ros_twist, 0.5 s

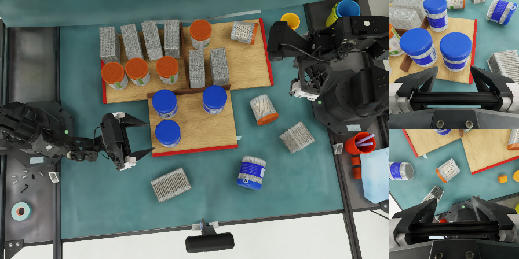R 18 -256 227, -1 13 -99, 95 -31 -5, 67. L -58 140 85, 15 -83 -54, -98 -18 -1, 66. Camera -236 12 930, 21 -1 -98, -10 -99 -1

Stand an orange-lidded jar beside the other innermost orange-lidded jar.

right_twist: {linear: {x: 0.093, y: 0.007, z: -0.028}, angular: {x: 0.23, y: 0.24, z: -1.41}}
right_gripper: {position: 0.067}
left_twist: {linear: {x: 0.017, y: 0.058, z: 0.078}, angular: {x: 0.22, y: 0.02, z: -0.09}}
left_gripper: {position: 0.067}
